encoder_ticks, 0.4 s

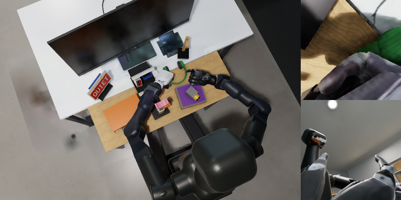R joints -24 -45 29 3 100 15 32, 404 -184 270, -12 58 81, 77 57 -30, 83, tips 18 71 174, 19 167 186, 0 92 117, -19 97 120, -36 104 117. L joints -60 11 -63 38 23 -7 -17, 477 -117 17, -23 -35 -91, 67 -73 11, 24, tips -3 96 163, -2 140 175, 10 97 113, 24 100 112, 41 104 109. Camera 177 167 1456, 18 -8 -98, -44 -90 0
1778,1538,2378,2087,3190,2223,2411,83,18,71,174,19,167,186,0,92,117,-19,97,120,-36,104,117,1363,2170,1326,2481,2305,1969,1850,24,-3,96,163,-2,140,175,10,97,113,24,100,112,41,104,109

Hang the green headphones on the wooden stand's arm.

1778,1538,2378,2087,3190,2223,2411,89,18,71,174,19,167,186,0,92,117,-19,97,120,-36,104,117,1366,2168,1325,2483,2308,1968,1852,30,-3,97,163,-2,140,175,10,97,113,24,100,112,41,104,109
